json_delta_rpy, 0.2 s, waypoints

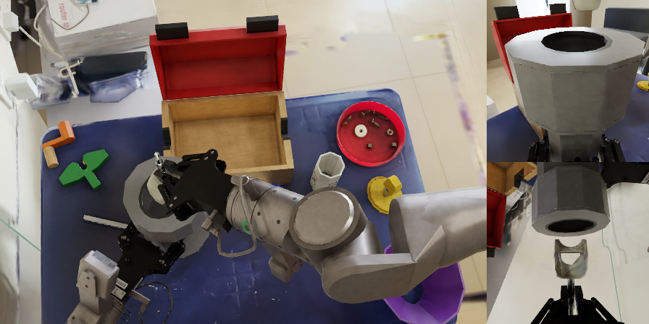R 403 74 337, 56 64 -53, -73 69 6, 9. L 393 103 130, 76 -63 -18, -64 -77 1, 54. Camera 153 12 988, 36 -5 -93, -14 -99 0

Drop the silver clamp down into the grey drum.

{"right": {"position": {"x": 0.8, "y": 7.5, "z": -1.4}, "rotation": {"roll": -0.6, "pitch": -2.4, "yaw": 2.5}, "grip": 0.00}, "left": {"grip": 0.55}}
